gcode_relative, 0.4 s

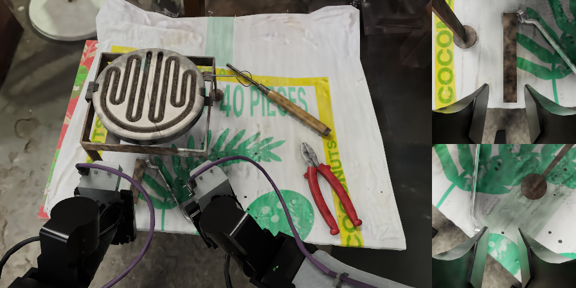R 223 6 40, 65 44 -62, 57 -82 3, 36. L 231 180 51, 80 -10 -59, -12 -99 0, 45. Camera 73 8 646, 44 -3 -90, -2 -100 2

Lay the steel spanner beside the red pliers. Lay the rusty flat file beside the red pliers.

T1 G91 G1 X-3.3 Y17.4 Z-2.0 A-0.2 B-0.1 C0.4 S35.3
T2 G91 G1 X0.0 Y0.0 Z0.0 A0.0 B0.0 C0.0 S43.7
